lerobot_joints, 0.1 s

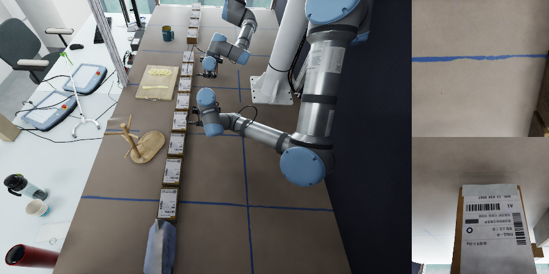R joints 23 -20 62 -149 87 -20, 397 -120 145, -6 -87 -50, 100 -7 0, 79. L joints -49 -94 -100 -144 -135 -162, 421 353 133, 0 -48 -88, 100 -1 0, 87. Camera 408 1111 1003, 1 -57 -82, -100 -3 1
{"right_j1.pos": 22.6, "right_j2.pos": -19.5, "right_j3.pos": 62.4, "right_j4.pos": -148.7, "right_j5.pos": 87.5, "right_j6.pos": -19.6, "right_grip.pos": 90, "left_j1.pos": -49.2, "left_j2.pos": -93.7, "left_j3.pos": -99.6, "left_j4.pos": -144.0, "left_j5.pos": -135.3, "left_j6.pos": -162.2, "left_grip.pos": 99}

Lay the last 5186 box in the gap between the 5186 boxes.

{"right_j1.pos": 23.0, "right_j2.pos": -19.9, "right_j3.pos": 63.6, "right_j4.pos": -147.7, "right_j5.pos": 88.3, "right_j6.pos": -19.0, "right_grip.pos": 44, "left_j1.pos": -49.2, "left_j2.pos": -93.7, "left_j3.pos": -99.6, "left_j4.pos": -144.0, "left_j5.pos": -135.3, "left_j6.pos": -162.2, "left_grip.pos": 100}
